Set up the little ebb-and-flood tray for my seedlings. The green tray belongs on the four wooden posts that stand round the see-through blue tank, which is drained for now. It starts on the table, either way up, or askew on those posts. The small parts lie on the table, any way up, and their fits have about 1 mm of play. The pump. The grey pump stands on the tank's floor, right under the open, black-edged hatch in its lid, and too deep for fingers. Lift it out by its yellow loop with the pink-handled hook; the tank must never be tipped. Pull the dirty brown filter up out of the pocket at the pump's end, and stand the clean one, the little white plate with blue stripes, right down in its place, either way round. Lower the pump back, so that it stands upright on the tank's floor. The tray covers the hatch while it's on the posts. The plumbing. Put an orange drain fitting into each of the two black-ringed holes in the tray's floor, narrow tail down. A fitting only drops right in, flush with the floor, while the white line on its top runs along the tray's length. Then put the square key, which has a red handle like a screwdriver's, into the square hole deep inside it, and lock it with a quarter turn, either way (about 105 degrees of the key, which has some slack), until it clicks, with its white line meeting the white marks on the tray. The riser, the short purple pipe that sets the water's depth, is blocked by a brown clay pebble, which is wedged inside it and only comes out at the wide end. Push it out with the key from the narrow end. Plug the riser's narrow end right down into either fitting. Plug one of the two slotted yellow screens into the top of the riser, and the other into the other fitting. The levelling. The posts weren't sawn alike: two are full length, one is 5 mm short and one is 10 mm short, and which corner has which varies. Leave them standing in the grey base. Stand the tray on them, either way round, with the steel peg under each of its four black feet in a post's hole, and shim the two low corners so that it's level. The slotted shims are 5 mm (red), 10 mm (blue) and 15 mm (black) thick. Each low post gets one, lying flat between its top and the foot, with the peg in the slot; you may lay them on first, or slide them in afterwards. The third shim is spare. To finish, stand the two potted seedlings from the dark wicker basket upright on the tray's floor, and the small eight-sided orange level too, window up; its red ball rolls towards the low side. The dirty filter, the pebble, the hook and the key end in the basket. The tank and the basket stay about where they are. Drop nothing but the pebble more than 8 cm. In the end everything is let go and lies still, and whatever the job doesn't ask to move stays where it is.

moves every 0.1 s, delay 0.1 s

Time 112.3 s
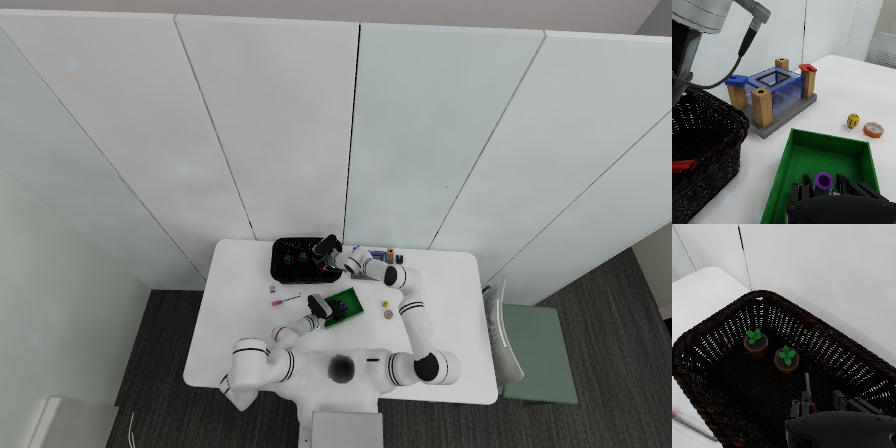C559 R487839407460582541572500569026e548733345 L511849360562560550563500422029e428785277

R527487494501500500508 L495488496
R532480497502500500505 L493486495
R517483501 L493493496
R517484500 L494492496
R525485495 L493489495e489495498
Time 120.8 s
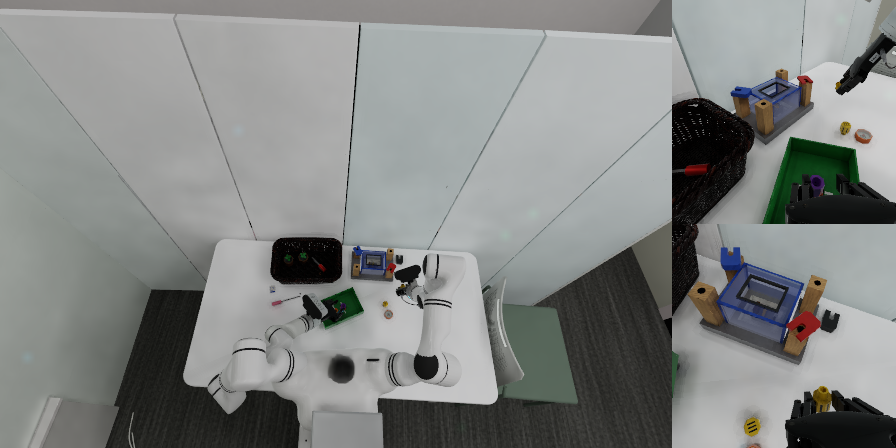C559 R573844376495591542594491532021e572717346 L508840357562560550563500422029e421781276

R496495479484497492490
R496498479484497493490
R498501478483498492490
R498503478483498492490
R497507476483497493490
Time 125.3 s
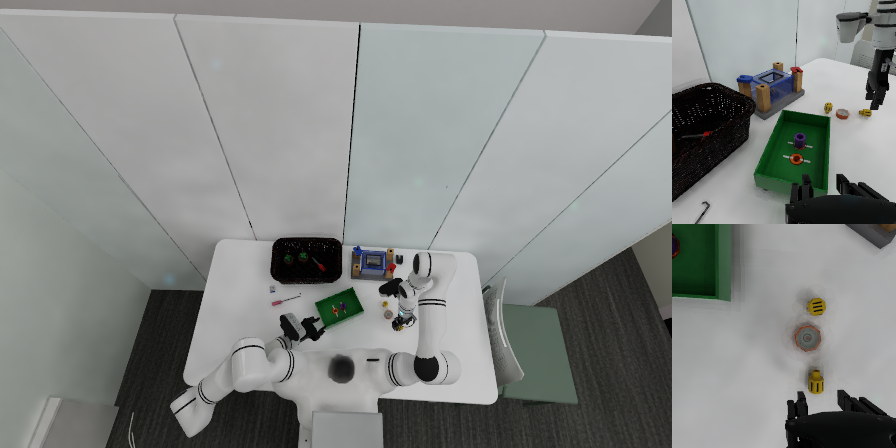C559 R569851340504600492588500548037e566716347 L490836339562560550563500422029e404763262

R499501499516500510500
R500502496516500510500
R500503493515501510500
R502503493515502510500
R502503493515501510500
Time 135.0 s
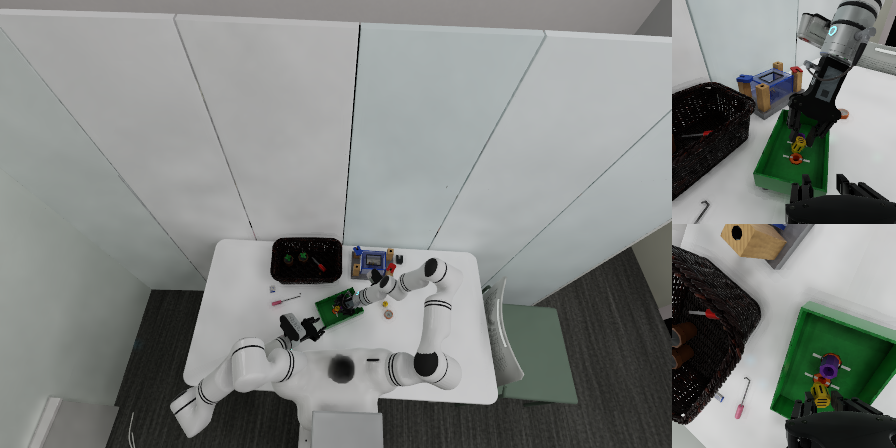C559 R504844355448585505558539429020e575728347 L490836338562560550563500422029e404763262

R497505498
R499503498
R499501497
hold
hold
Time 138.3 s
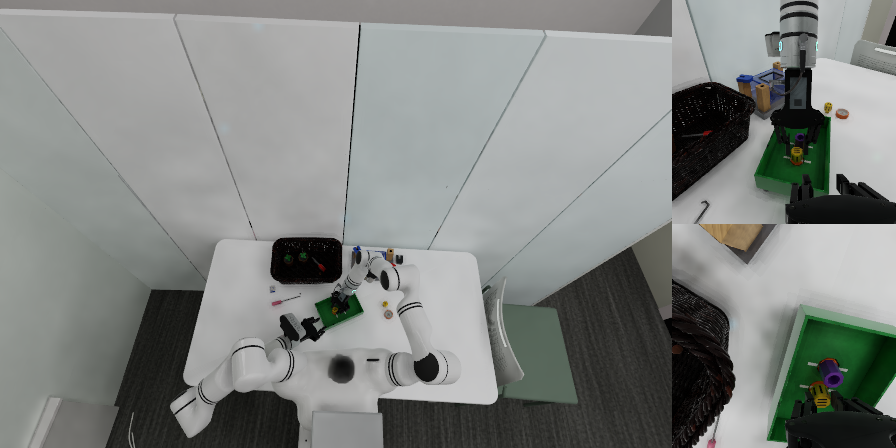C559 R503850356469592475563500422020e546735345 L490836338562560550563500422029e404763262

R501502499499500499509
R501501499500500499507
R500501497
hold
R499499502
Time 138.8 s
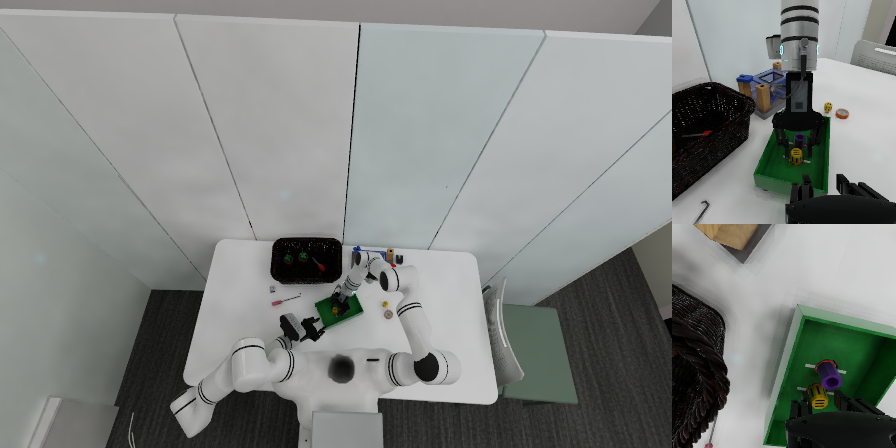C559 R503851355469592475563499422028e545736344 L490836338562560550563500422029e404763262

hold
hold
hold
hold
hold
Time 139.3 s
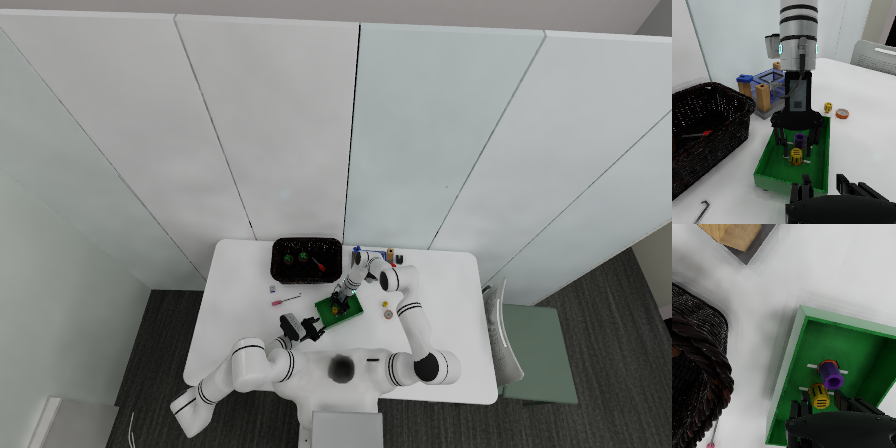C559 R503851355469592475563500422028e546736345 L490836338562560550563500422029e404763262

hold
Re515505503
Re528512505
R508503503e532519503
R507502503e531524500
R505502504499504500500e530530496
R504501506498508500500e526528495
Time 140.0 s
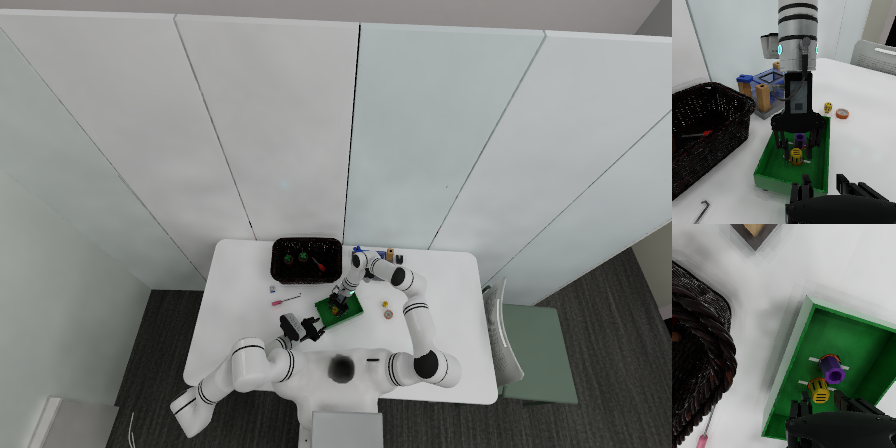C559 R501850354471592474568501427028e554741345 L490836338562560550563500422029e404763262

R506502508499509499500
R507503509499509499500
R503500509499508500500e511510498
R502500509499508500500e511510498
R504501507499508499500
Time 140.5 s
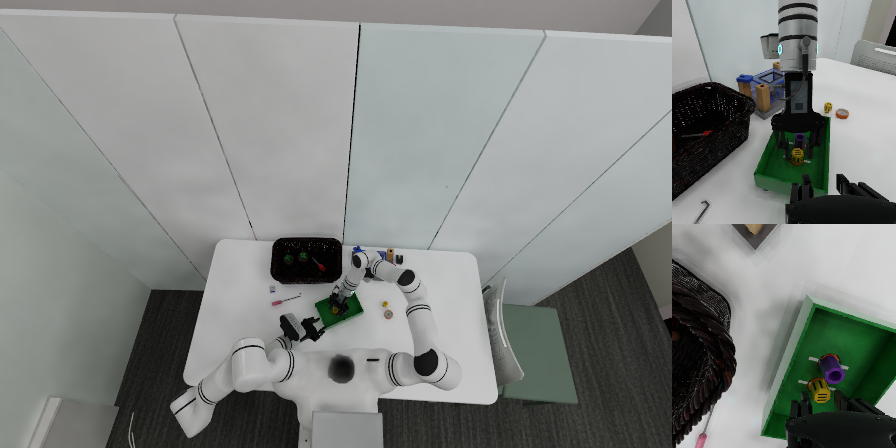C559 R502850354471592473568501427028e558746344 L490836338562560550563500422029e404763262

R504501509499509500500
R502500509499509500500
R503500507500506500500
R501499504500503500500
R501500503
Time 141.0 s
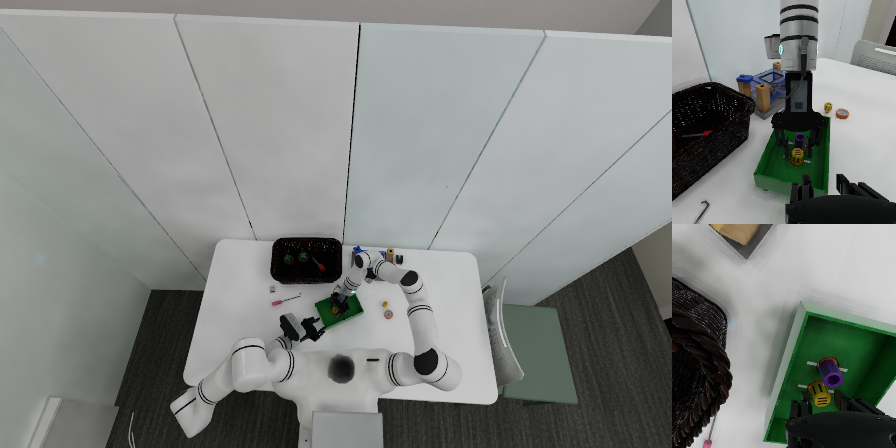C559 R503850355469592474564500423028e560747344 L490836338562560550563500422029e404763262

hold
hold
hold
hold
hold
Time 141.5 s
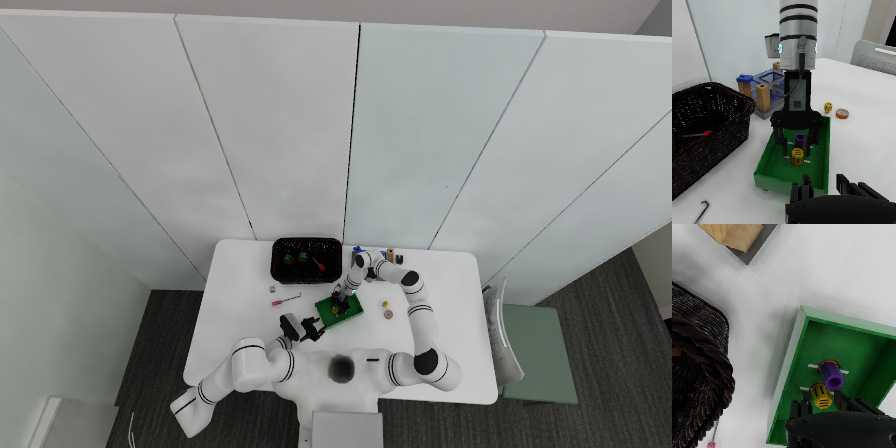C559 R503850356469592475563500422028e561746344 L490836338562560550563500422029e404763262

R502486502
R504473504
R514468511504497499510
R522471512507494499510
R531482514511490498506
R537491514513488497500
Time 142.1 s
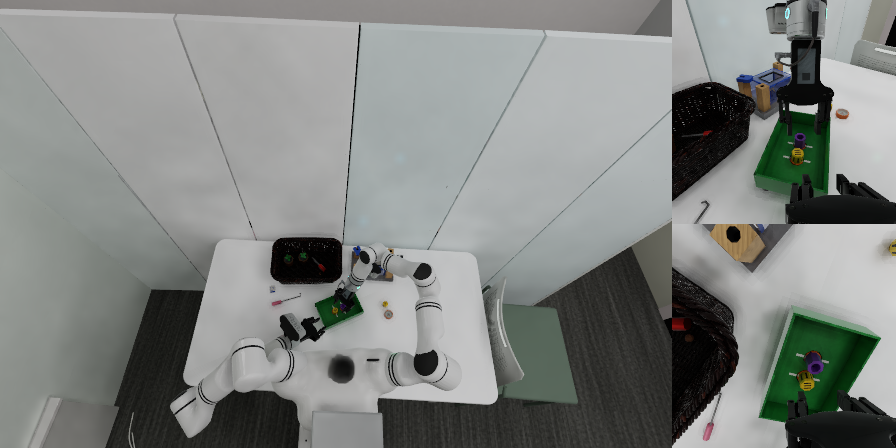C559 R509839356472593477568502427037e568737346 L490836338562560550563500422029e404763262

R524496510508492498500
R524498510508492497500
R531500508510488496500
R524499507508492497500
R523500510508492498500
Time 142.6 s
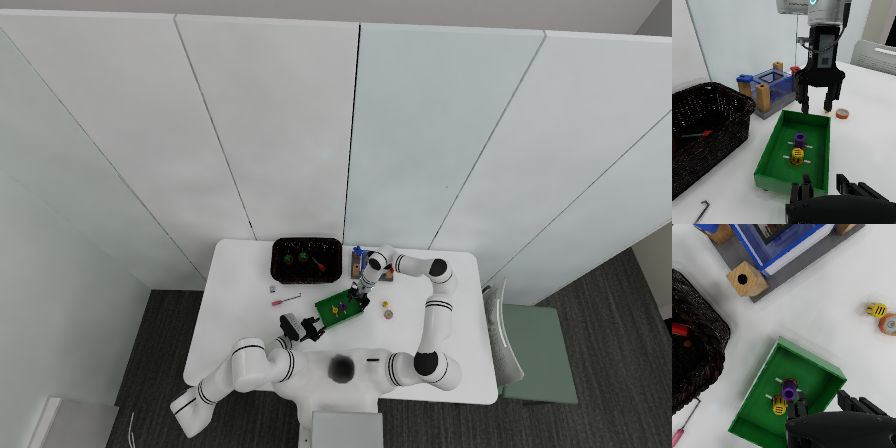C559 R523838358481597487581508442037e577729346 L490836338562560550563500422029e404763262

R530503508510488496500
R524502507507492497500
R522503507507491497500
R529507509509488495500
R524505506506491496500
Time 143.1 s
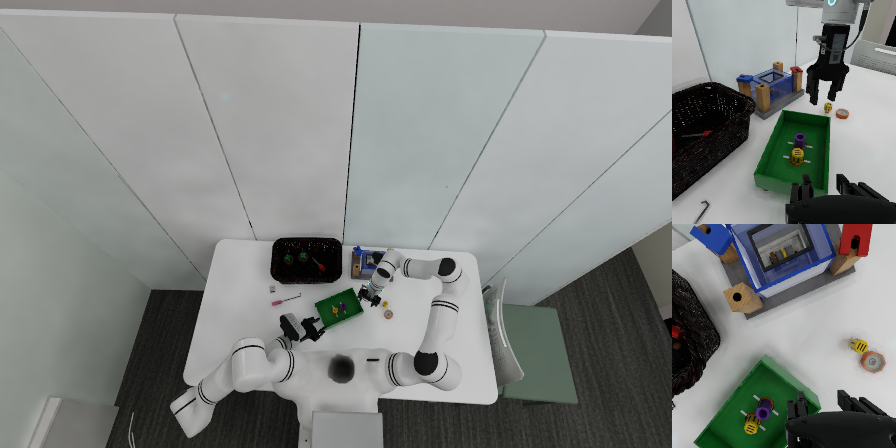C559 R536840360489599498591509460037e582725345 L490836338562560550563500422029e404763262

R520506507506492497500
R523509506506491496500
R524509505506491495500
R512503505504495498500
R510503503503495498500
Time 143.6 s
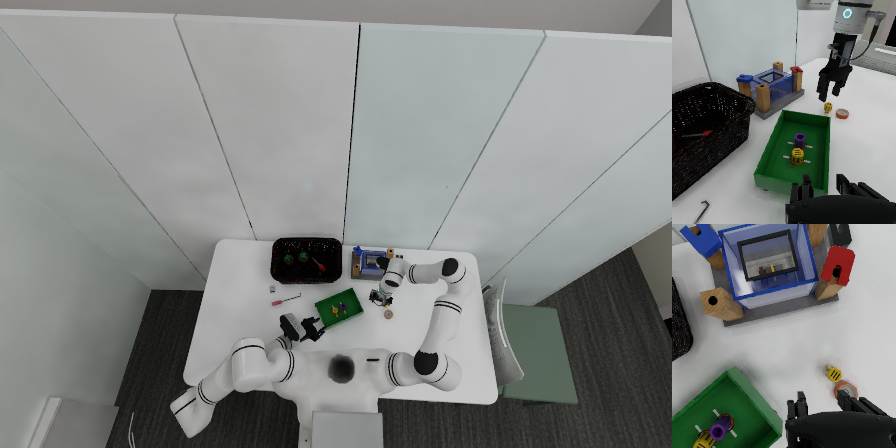C559 R547844362497600506597505475037e585723344 L490836338562560550563500422029e404763262

R511504504503495498500
R512505503502495498500
R509504503502496498500
R508503503502497498500
R506503502502497499500
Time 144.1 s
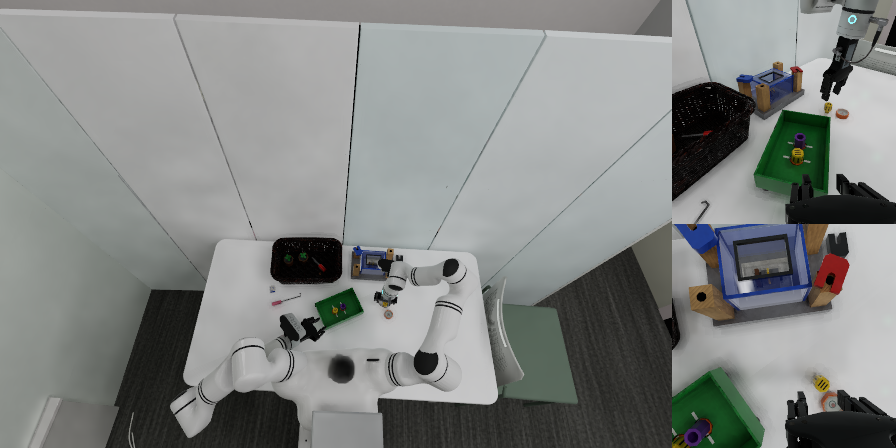C559 R552846363500600510598501483037e585723344 L490836338562560550563500422029e404763262

R506503501502498499500
R507503501502498499500
R505502502501497499500
R503501502
R501500502
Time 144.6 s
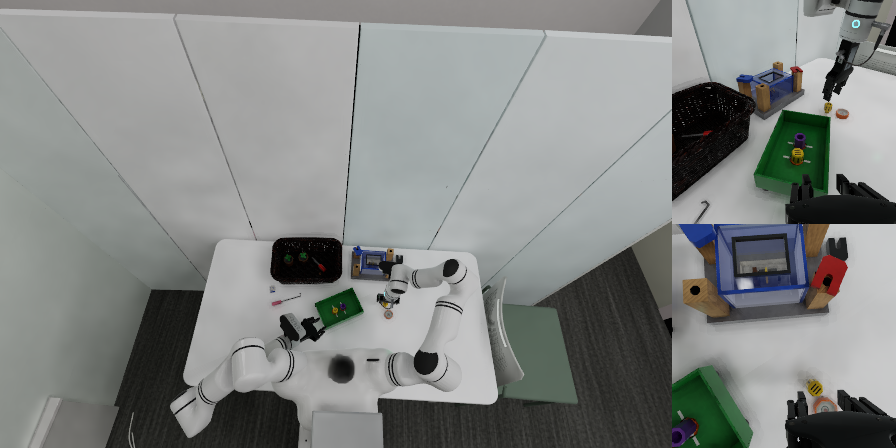C559 R555847363502599512599500487037e586724343 L490836338562560550563500422029e404763262

hold
hold
R501508501
R501514502
R500515500
R498512501501500500500
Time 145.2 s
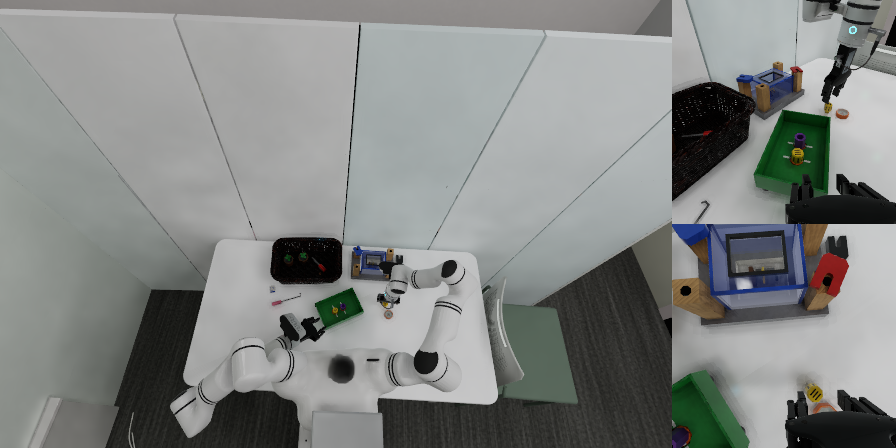C559 R556851364502599512599499487037e585726344 L490836338562560550563500422029e404763262

R499510501
R499509500
R500508501
R499506500
R499506500
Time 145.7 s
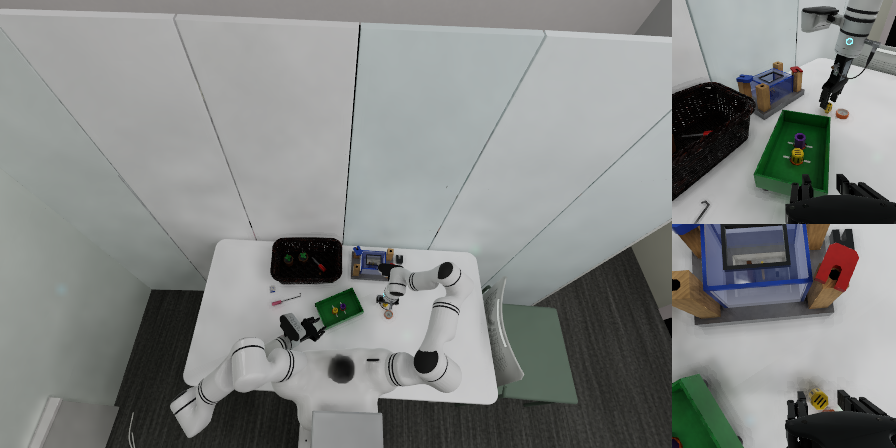C559 R556855365502599513599499487037e584730344 L490836338562560550563500422029e404763262

R500507500
R500505500
R499503500500500500462
R499501500500500501462
R500500500500500501476
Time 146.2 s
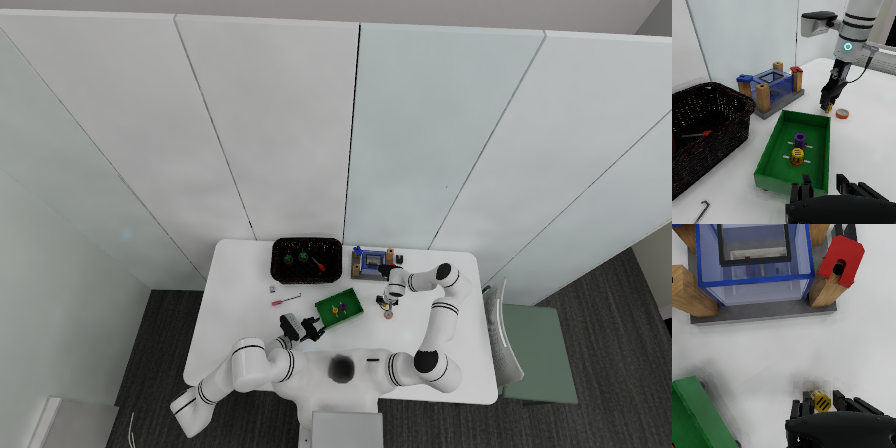C559 R556857365502599513599499487022e584732344 L490836338562560550563500422029e404763262

R500500500500500500481
R500500500500500500481
R500500500500500500481
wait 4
R498486500
R496472499
R480466500503499502490
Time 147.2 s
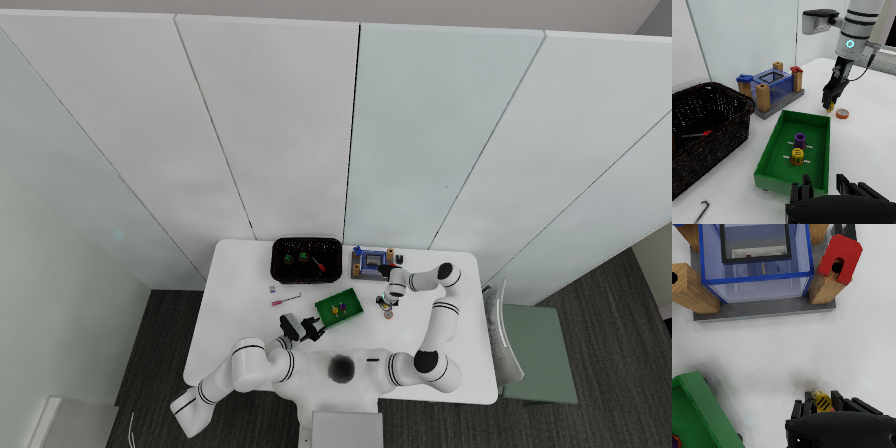C559 R555854364502599512599500487020e584730344 L490836338562560550563500422029e404763262

R467468498505499503490
R462475497507498505490
R466482498509498506490
R470486497509498506490
R467488496508497507490
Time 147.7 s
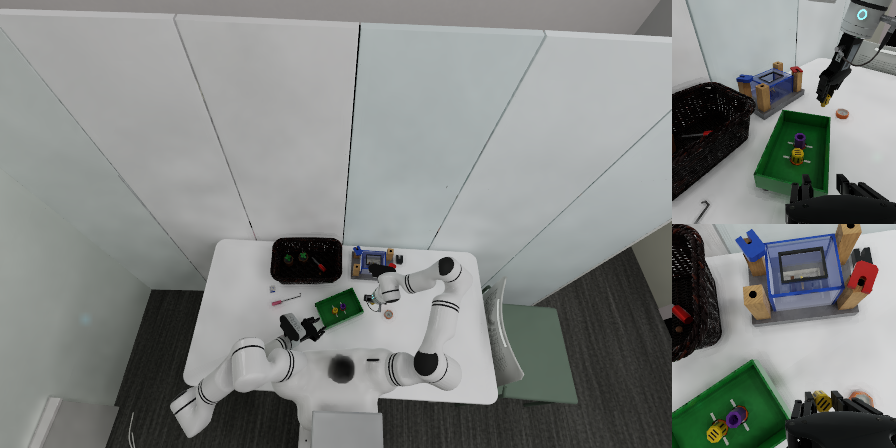C559 R539841363494597523599509487020e582724345 L490836338562560550563500422029e404763262

R467491494508498507490
R468492493508498506490
R468495492507498505490
R471498493506499505490
R475500493505498504490
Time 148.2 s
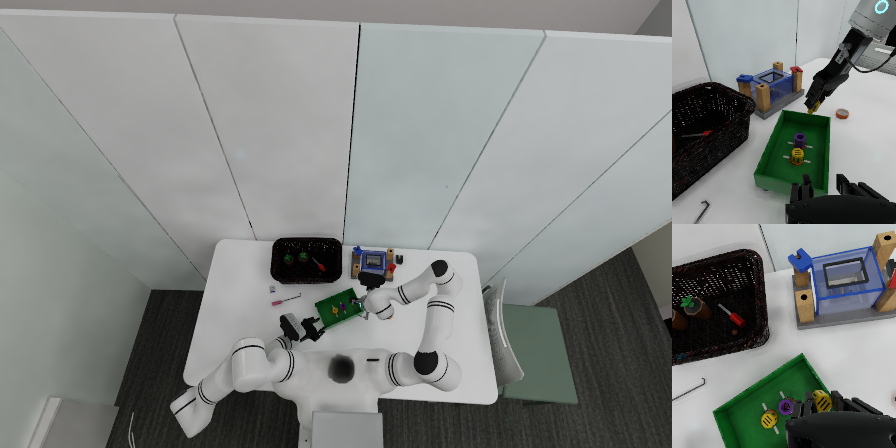C559 R523837361483591537597521491020e578731346 L490836338562560550563500422029e404763262

R480500494503499503490
R484499496502499503490
R489503497
R493506498
R495507499
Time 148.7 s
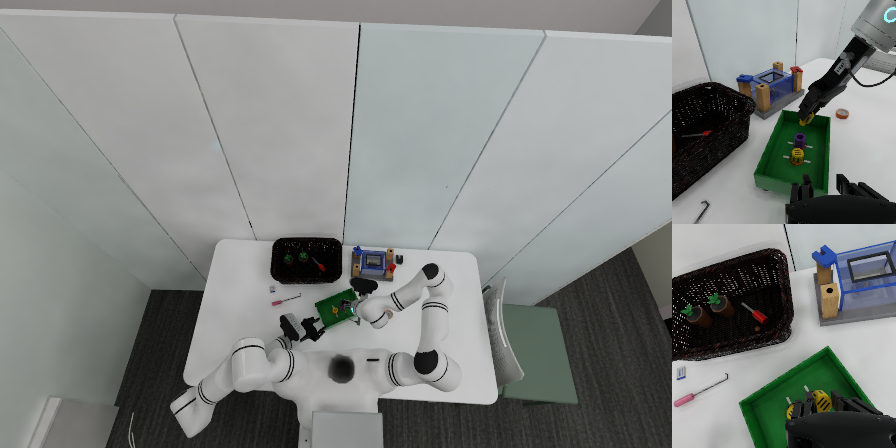C559 R514837359478589541596526494020e574737346 L490836338562560550563500422029e404763262

R495506499
R495506498
R495506498
R496505499
R497503500
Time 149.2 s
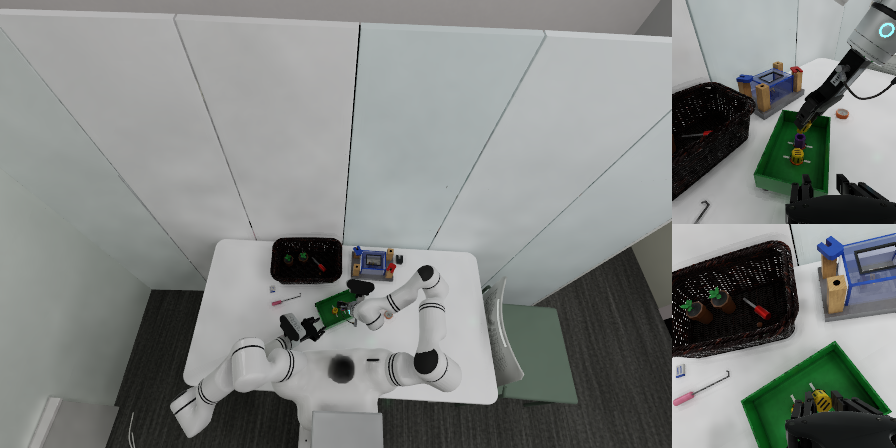C559 R512840359478589541596526494020e571740345 L490836338562560550563500422029e404763262

hold
hold
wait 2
R500502500
R501504500501501500490
R501505500
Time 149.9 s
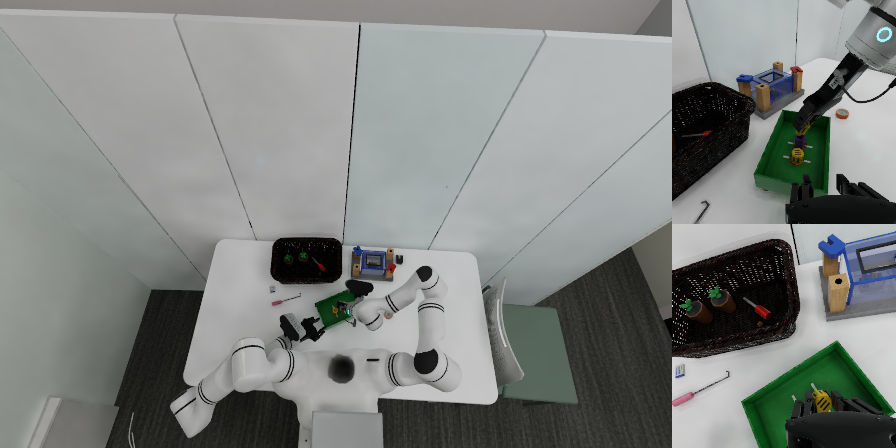C559 R511841359479588542596526494020e571741345 L490836338562560550563500422029e404763262

R500505500
R501505499
R501504498
R502503497
R502502497
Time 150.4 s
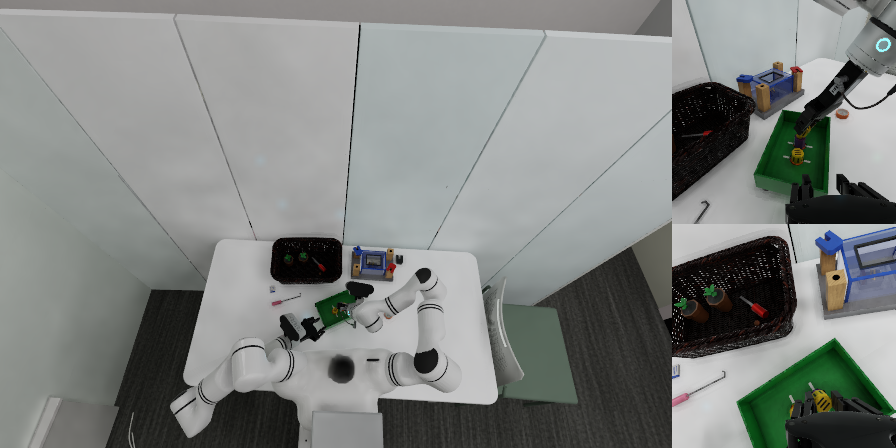C559 R512843359479588542596526493020e571743345 L490836338562560550563500422029e404763262

R502501497
hold
R500500500497500497490
R499500501493500494490
R496499504492500493490
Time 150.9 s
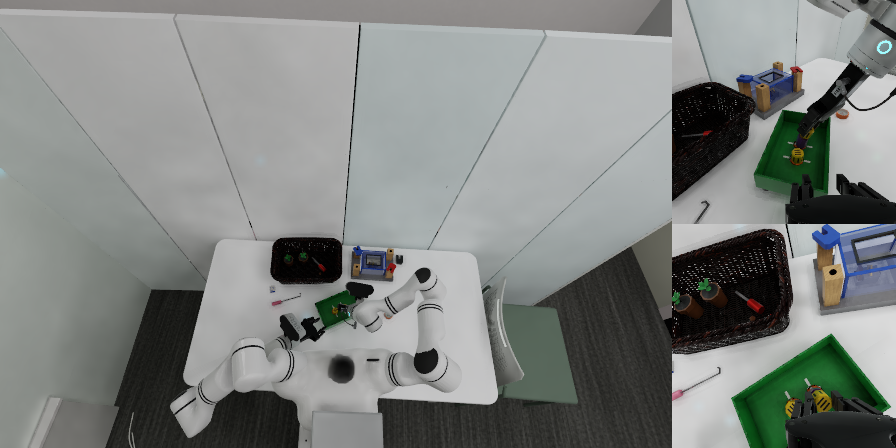C559 R513844358482590539597523493020e569742345 L490836338562560550563500422029e404763262

R498499504491501493490
R497499503490501492490
R496499503490501491490
R495499502489500491490
R495500500489501491490
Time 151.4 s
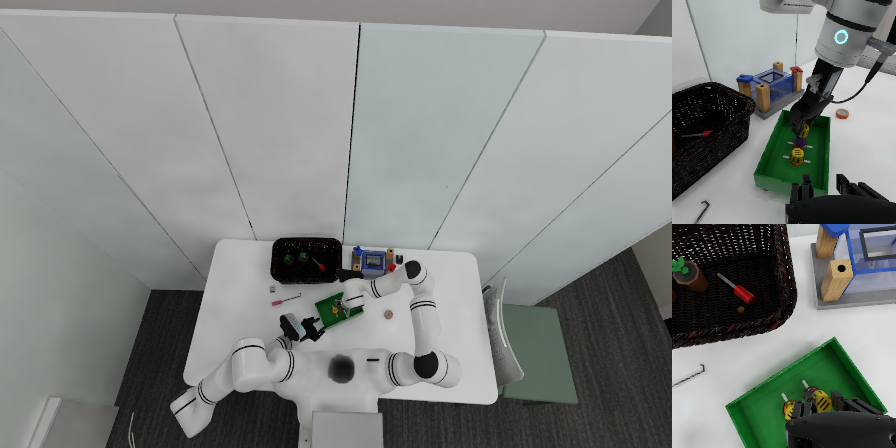C559 R512844360496598522599506490020e560734347 L490836338562560550563500422029e404763262

R498500500494502495490
R498500497
hold
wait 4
R500503499
R500506499
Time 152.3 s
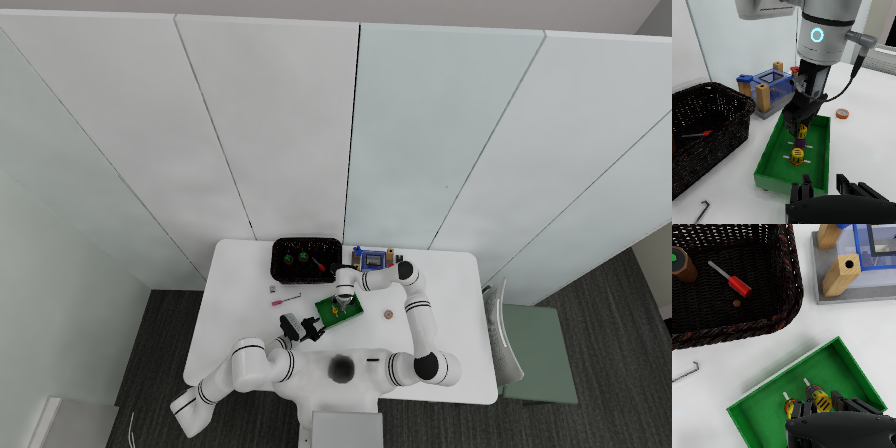C559 R511844360502599514599500489020e554734347 L490836338562560550563500422029e404763262

R500504500500500500514
R499502501500500500509
R499501501500500500507
hold
hold
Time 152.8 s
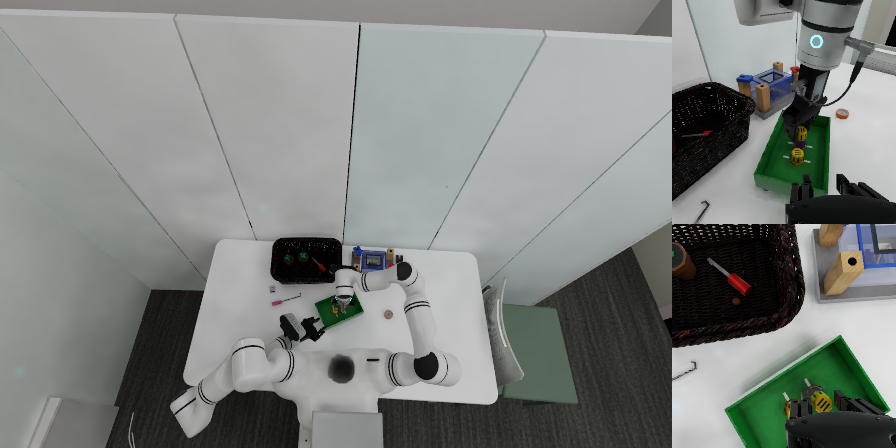C559 R511846360502599514599500489028e554734347 L490836338562560550563500422029e403763263

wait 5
R500490499 L488504508498502505492
R500481498 L476509517495505509492
R501477501 L474509520495506510494
R507476501 L474509519496506510500
R511474500 L473510519495507511500
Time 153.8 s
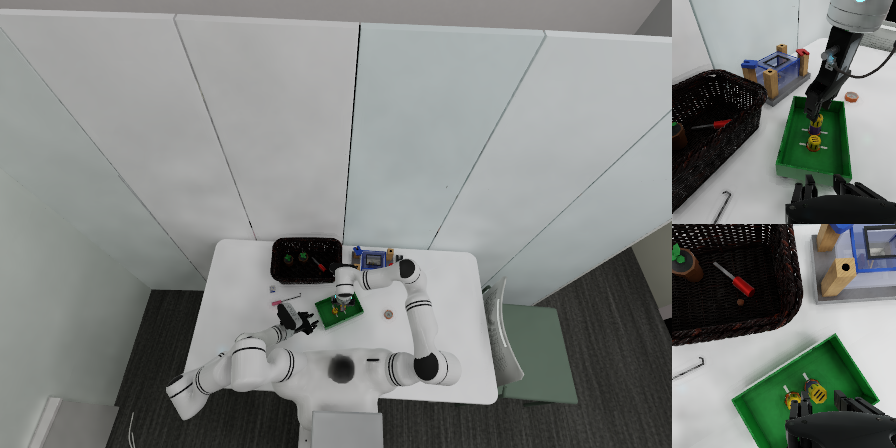C559 R511839358502599513599500489028e556730347 L482839345558569543558502419021e398761275

R512475501 L473510520495506511500e481480553
R522483501502499500500 L474508521496506510500e484475554
R533490499503498500500 L472509521496508510500
R539494499503498500500 L471508523495507510500
R522496502 L483502516498504506500
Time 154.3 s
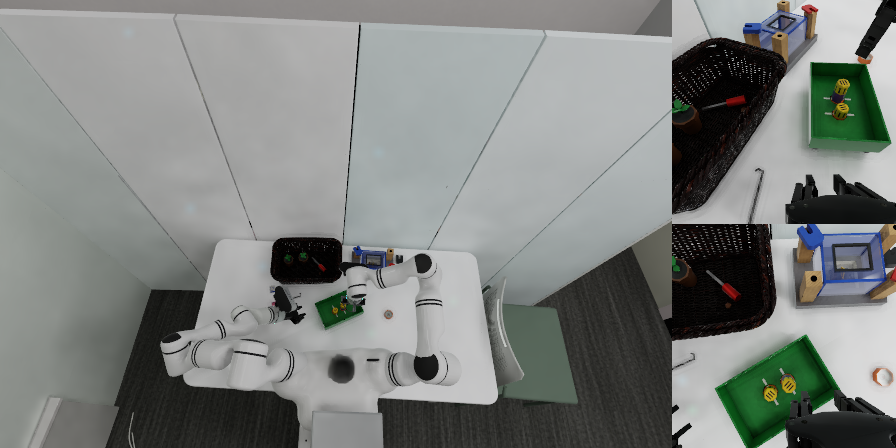C559 R521831356501599516600500492028e565722348 L468845354548583530548504413021e392751299

R523500501502499500500 L485502515498504505500
R530503498503498500500 L479508514495506507500
R536505497502498499500 L475506523495505508500
R522502500 L486502516497503505500
R517504500502500501500 L489503510497503504500
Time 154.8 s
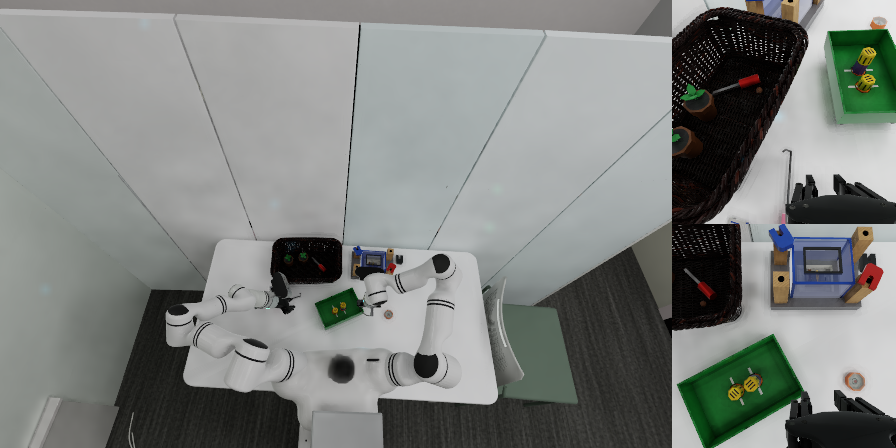C559 R535832355501598519600499496028e577720346 L458848362540589521540503408021e394742315

R516507499 L487505508496504504500
R517508498 L489504509497502503500
R512506500501500500500 L494502507498502502500
R510505500 L495502505498502502500
R508504499 L496502505498501502500
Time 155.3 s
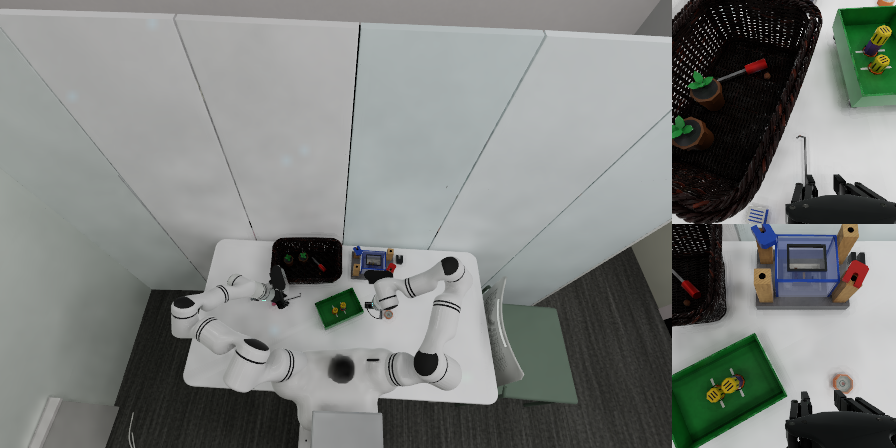C559 R542835354501598521600500496028e583722344 L452850366534593515535502406021e397742320

R507503499 L498502504
R506503499 L498501503499502501500
R506502500500499500500 L497501503
R506502500 L498501504499501501500
R506502500 L498501503
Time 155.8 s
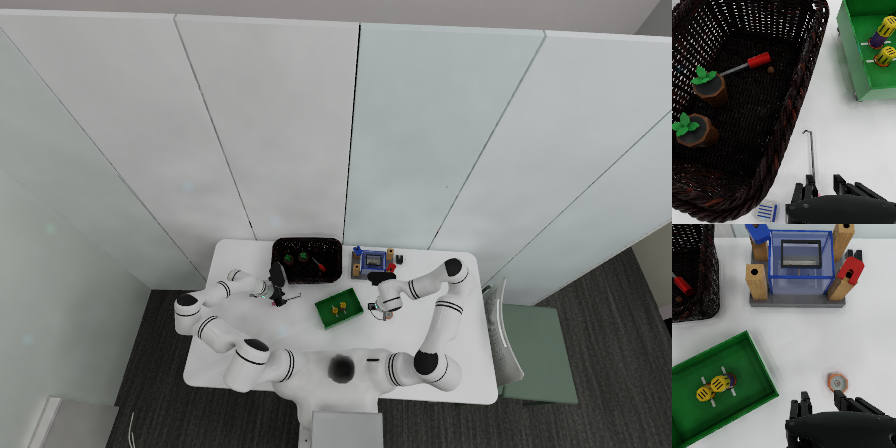C559 R545836353500598521600500497028e586723343 L450851368532594512533501406021e398742322

R504502499 L500500502499501501500
R502501500
hold
hold
hold
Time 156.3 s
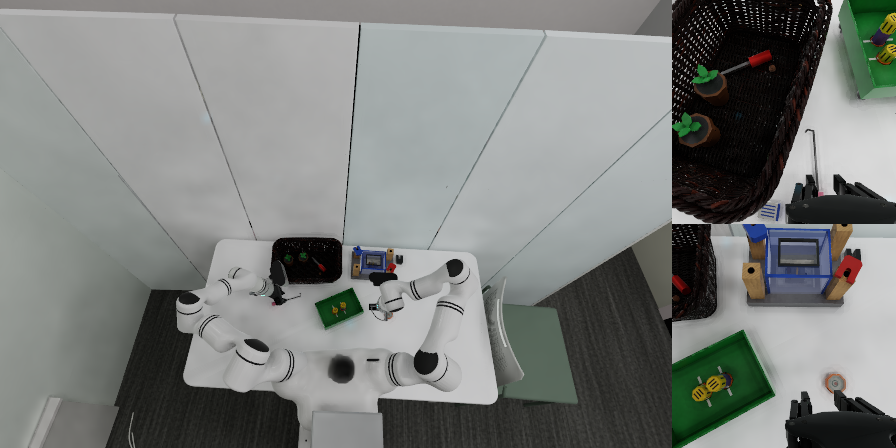C559 R546837353500598521600500497028e587723343 L450851369531594511532500405021e399743324

L502508500
L504514501
L506514501
L506511501
L505510501
L504508501
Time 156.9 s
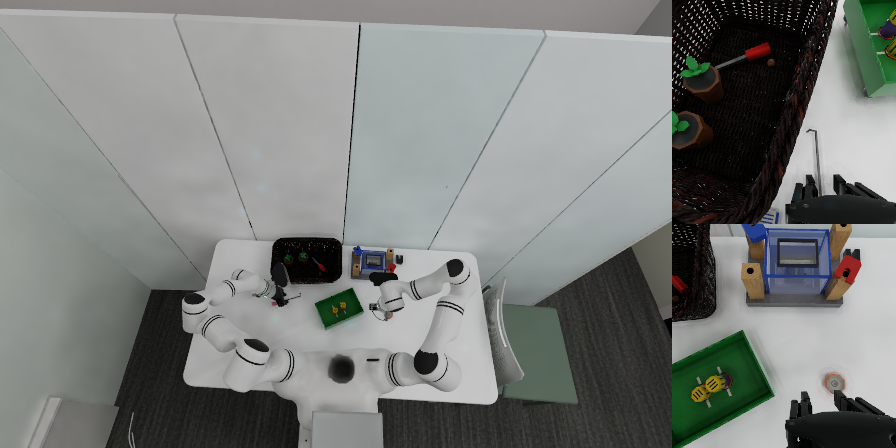C559 R546837353500598521600500497028e587723343 L451857369531594511533500406021e401746325

L503506501
L502505501
L502504501
L502504501
L502504501
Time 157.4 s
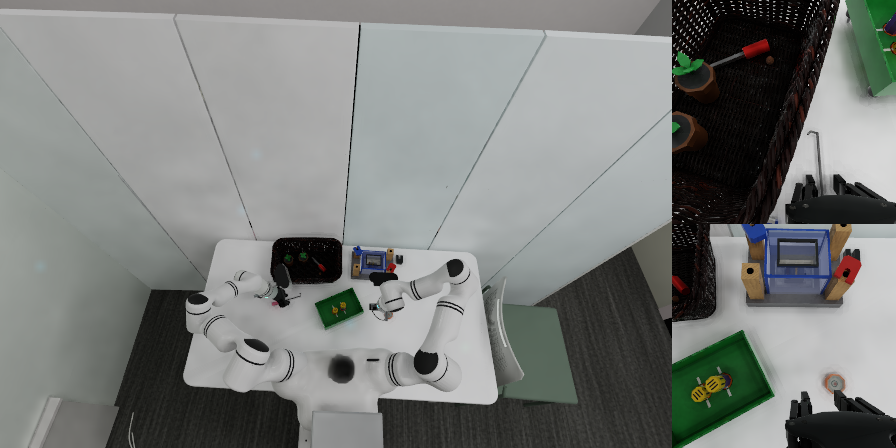C559 R546837353500598521600500497028e587723343 L452860369531594510533500406021e403749325

L502504501
L501503501501501500479
L501501501501501500479
L500500500500501500490
hold
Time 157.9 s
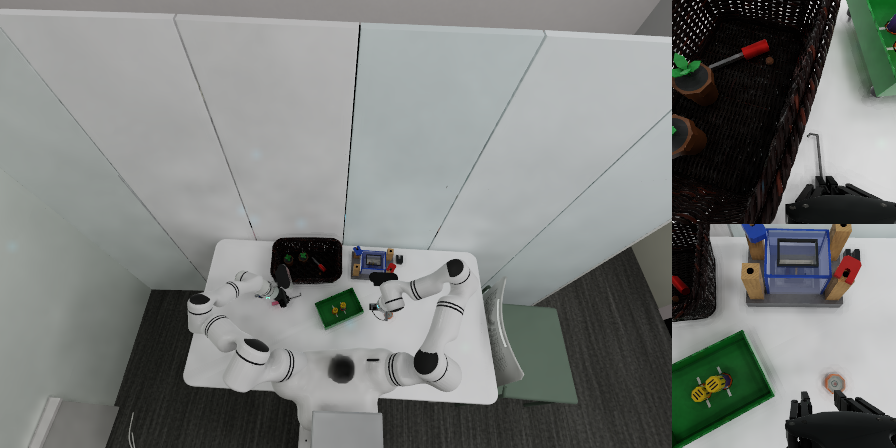C559 R546837353500598521600500497028e587723343 L453861370531594511532501405000e404750325

hold
hold
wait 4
L500500500500500500514
L500500500500500500510
L500501500500500500508
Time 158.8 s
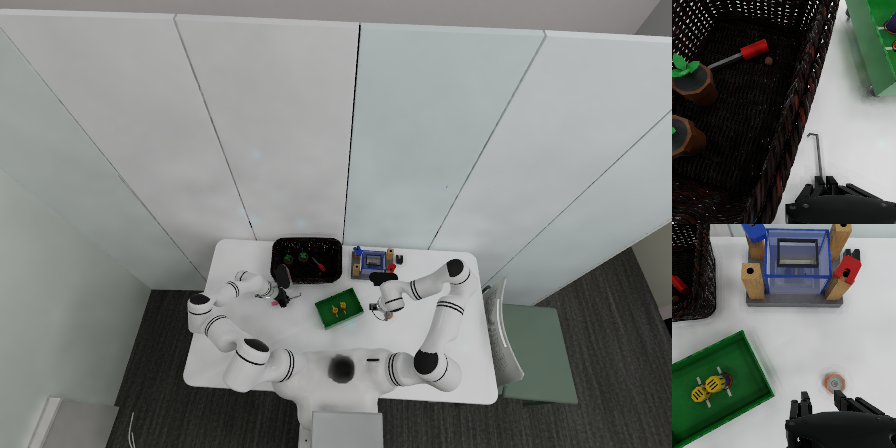C559 R546837353500598521600500497028e587723343 L453861370531594511532500405005e404750325

hold
hold
hold
L499500500498499506500
L497501500495499513500
L500499504495502516500
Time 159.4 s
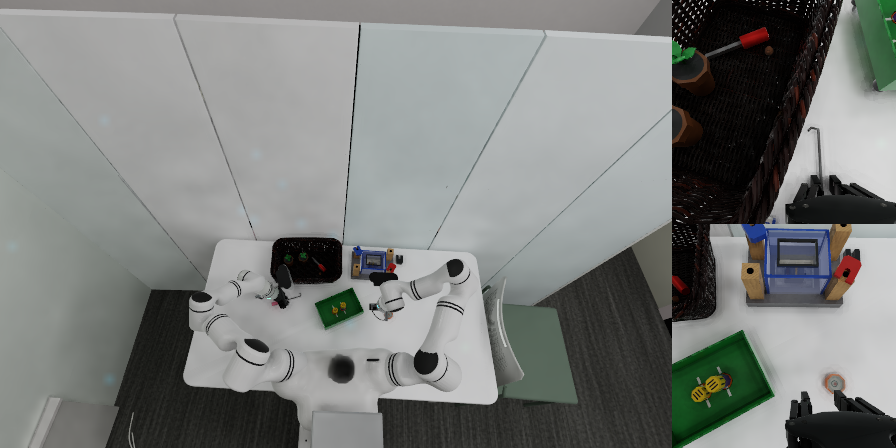C559 R546837353500598521600500497028e587723343 L451862369525597508534499406010e406749328

L501499503494502517500
L501500502495502514500
L502501502497502510500
L501502500498501505490
L502500500499501501490
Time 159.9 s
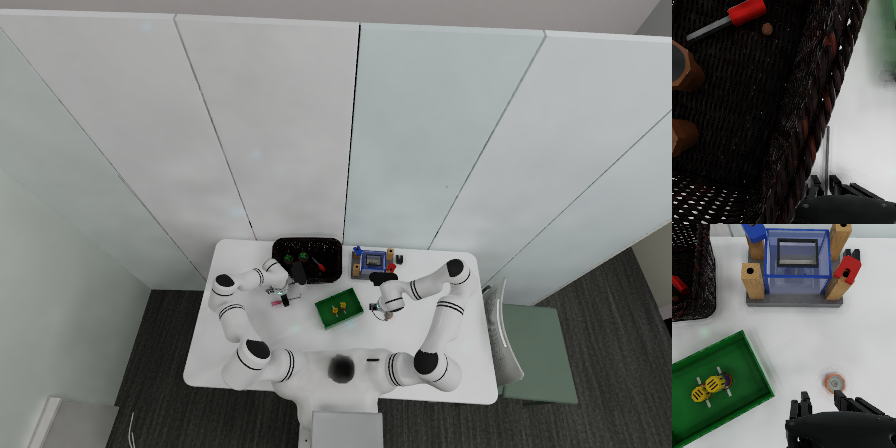C559 R546837353500598521600500497028e587723343 L451863369501600501533500406007e419747339

hold
hold
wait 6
R490495497501502507500 L500492493
R480491495501505515500 L500484486
R477489494500506518500 L501480486501493498498
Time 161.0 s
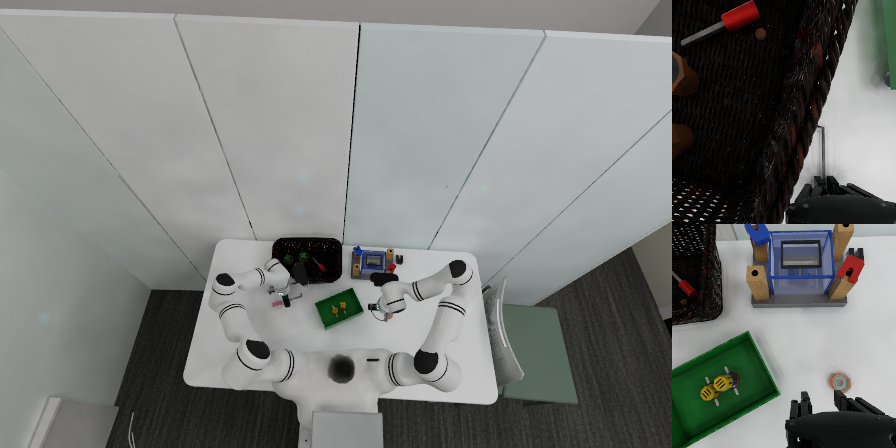C559 R543836353494597522600507496028e590723341 L452861367502600500532499405003e418746339

R480489495499506518500 L502479489502487496498
R479489494499505518500 L506484493502484495498
R480490494499506518500 L507490497502483494498
R478490493498506518500 L509492497501483493498
R479490493497506518500 L508492496501482493498
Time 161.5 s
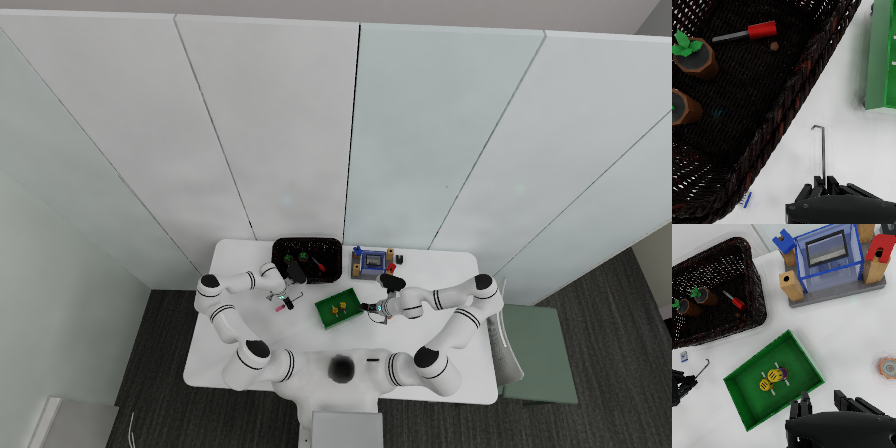C559 R530830350464590524591539487028e605727332 L456852363510599503555497417003e410740336

R478489494496505518500 L509492497500483493498
R478489494496505518500 L509493497500483492498
R478489495496504518500 L510492497500482492498e487505485
R478490493495504518500 L509493495499483492498
R478489494495504518500 L509493495498483492498
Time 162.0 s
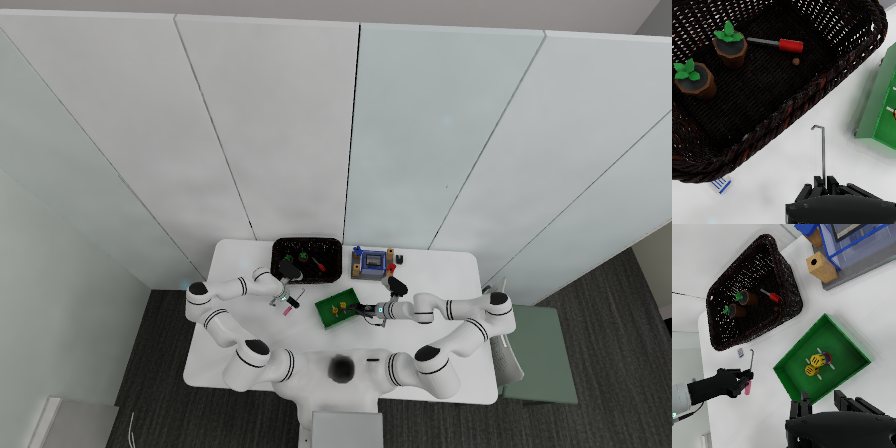C559 R518824347438575524572566478028e614733321 L462848361523597508578487438003e404741330

R477489493495503518500 L508493495498482492498
R476489493494503518500 L510492497498483492498
R476489493493503518500 L509492496497484492498
R475487493493502519500 L510492497497483491498
R475487493493501519500 L510492496497483491498
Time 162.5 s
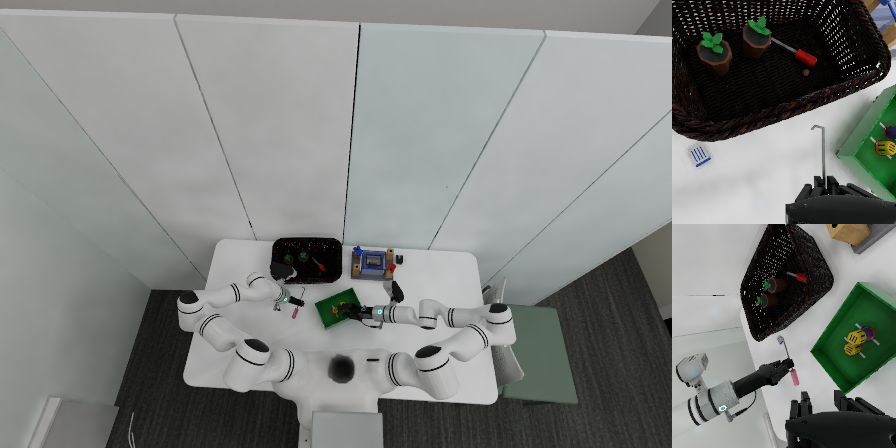C559 R507818345419554522546583468028e616740317 L468843360534593513590472466003e399742324

R484492495496500511500 L510493495496484491498
R493497498499500503500 L511492496496484490498
R498499500 L511492496495484490498
L510492495495484490498
L511492496495484490498
